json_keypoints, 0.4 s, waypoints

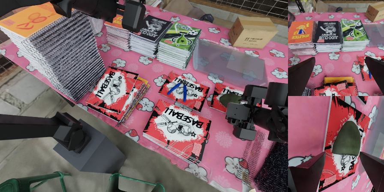R 421 -159 44, 60 17 -79, 75 25 62, 60. L 354 305 298, 78 -1 -62, 0 -100 1, 86. Camera 34 41 516, 44 28 -85, 52 -85 -1
{"right": {"points": [350.1, -178.8, 138.7, 391.8, -168.7, 19.8, 451.1, -148.7, 69.0]}, "left": {"points": [260.7, 306.2, 373.1, 354.3, 252.1, 298.8, 354.6, 358.1, 297.6]}}

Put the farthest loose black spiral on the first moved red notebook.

{"right": {"points": [335.8, -184.8, 169.6, 375.7, -170.7, 50.5, 438.7, -164.9, 99.0]}, "left": {"points": [260.6, 306.2, 373.0, 354.3, 252.2, 298.7, 354.6, 358.2, 297.7]}}
